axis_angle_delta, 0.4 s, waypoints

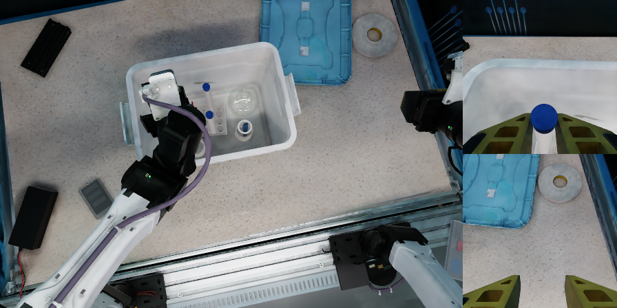R 290 -375 230, 66 -9 -75, -14 -99 0, 29. L 409 94 184, 90 4 -43, 5 -100 1, 14. Camera 172 13 761, 15 -3 -99, -20 -98 0

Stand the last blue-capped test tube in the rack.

right position: 0.0 0.0 0.0; gripper: 3.0
left position: 0.3 -0.3 -2.8; rotation: 0.37 0.93 0.00 0.5; gripper: 0.7
